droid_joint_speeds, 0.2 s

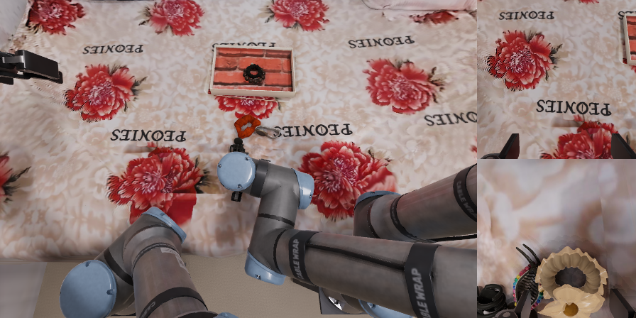R joints -16 -92 -139 -37 74 174, 300 -9 40, 27 -5 -96, -94 18 -27, 77. L joints -43 -53 -111 -85 71 42, 370 374 419, 47 2 -88, 2 -100 -1, 88. Camera 60 1 763, 39 0 -92, -1 -100 0

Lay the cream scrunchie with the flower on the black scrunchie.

[0.01, 0.00, 0.00, 0.00, 0.00, 0.01, 0.57, 0.00, 0.00, 0.00, 0.00, 0.00, 0.00, 0.00]
